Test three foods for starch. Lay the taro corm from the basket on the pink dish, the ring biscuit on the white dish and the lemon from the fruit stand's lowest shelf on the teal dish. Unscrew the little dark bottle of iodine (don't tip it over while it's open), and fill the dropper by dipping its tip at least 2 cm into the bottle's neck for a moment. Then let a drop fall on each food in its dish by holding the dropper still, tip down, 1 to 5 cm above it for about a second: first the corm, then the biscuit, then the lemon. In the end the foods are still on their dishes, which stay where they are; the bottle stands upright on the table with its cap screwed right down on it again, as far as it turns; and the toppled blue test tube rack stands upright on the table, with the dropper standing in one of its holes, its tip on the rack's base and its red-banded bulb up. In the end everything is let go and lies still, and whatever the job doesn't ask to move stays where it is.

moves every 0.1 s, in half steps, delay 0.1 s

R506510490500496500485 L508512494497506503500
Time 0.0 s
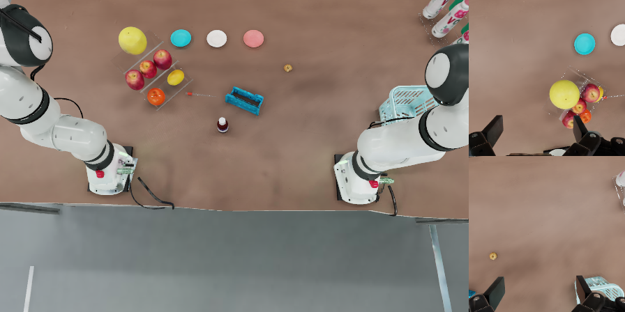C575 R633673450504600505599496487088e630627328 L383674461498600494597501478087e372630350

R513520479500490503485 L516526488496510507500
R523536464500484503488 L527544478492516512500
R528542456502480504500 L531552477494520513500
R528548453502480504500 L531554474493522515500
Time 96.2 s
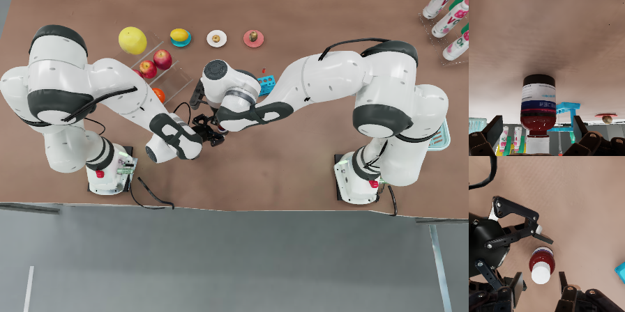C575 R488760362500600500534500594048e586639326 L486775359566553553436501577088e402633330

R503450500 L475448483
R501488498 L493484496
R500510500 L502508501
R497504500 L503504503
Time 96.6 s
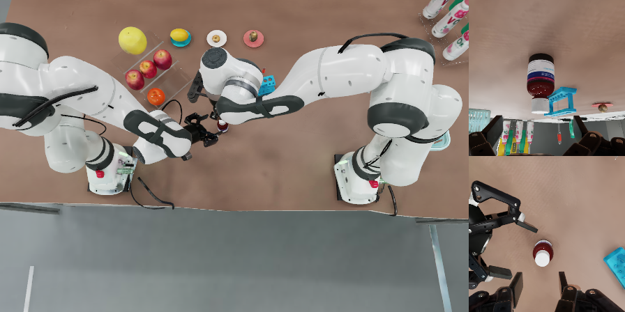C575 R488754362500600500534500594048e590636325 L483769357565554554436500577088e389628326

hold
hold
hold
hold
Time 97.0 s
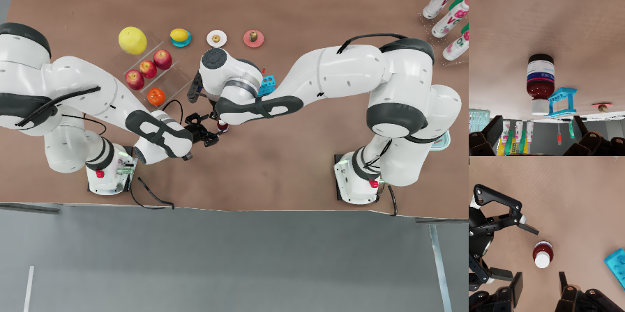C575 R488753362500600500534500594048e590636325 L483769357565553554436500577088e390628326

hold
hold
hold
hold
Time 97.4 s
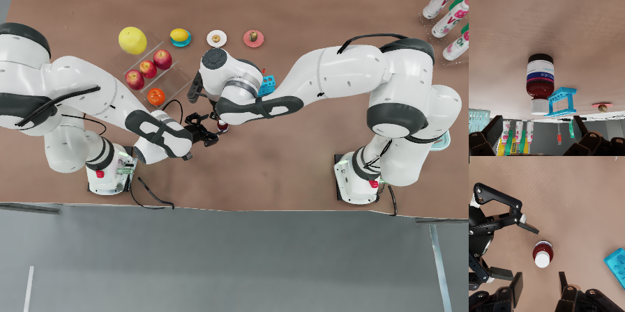C575 R488753362500600500534500594048e590636325 L483769357565553554436500577088e390628326

hold
hold
hold
hold
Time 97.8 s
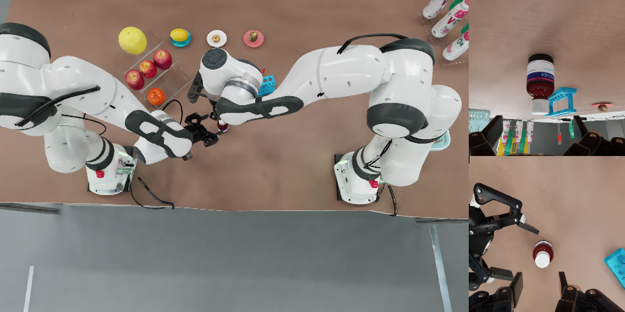C575 R488753362500600500534500594048e590636325 L483769357565553554436500577088e390628326

hold
hold
hold
hold
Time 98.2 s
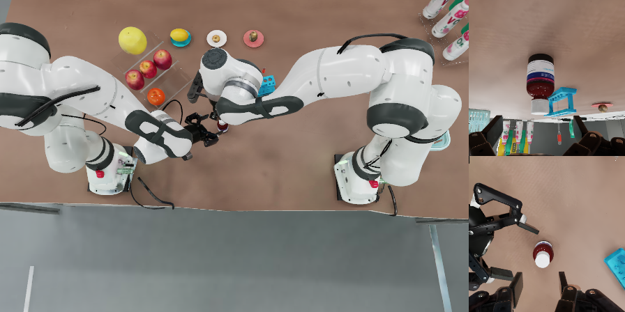C575 R488753362500600500534500594048e590636325 L483769357565553554436500577088e390628326

done
